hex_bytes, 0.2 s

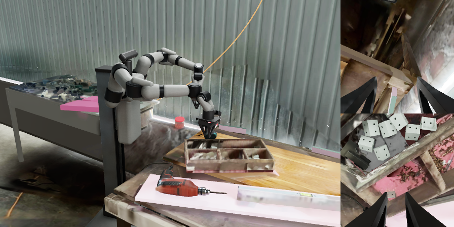R 183 650 1473, 0 100 0, 83 0 -55, 22. L 174 690 2034, -1 100 0, 12 0 99, 50. Base. Camera 827, 0 34 94, 100 0 0

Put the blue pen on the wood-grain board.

800800800800800800C3080080080080080080071B86A8487E5
